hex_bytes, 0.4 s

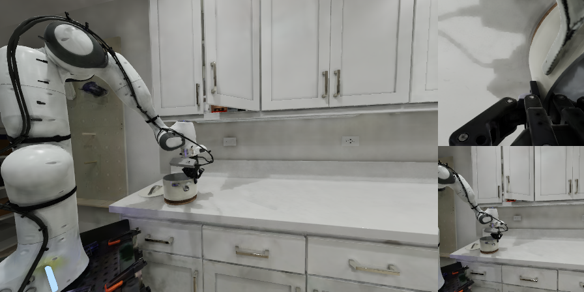R -141 239 770, 7 96 29, -93 -4 36, 4. Camera 350, 0 5 100, 100 2 0

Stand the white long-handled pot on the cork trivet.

85B7F58C481980A801FF7
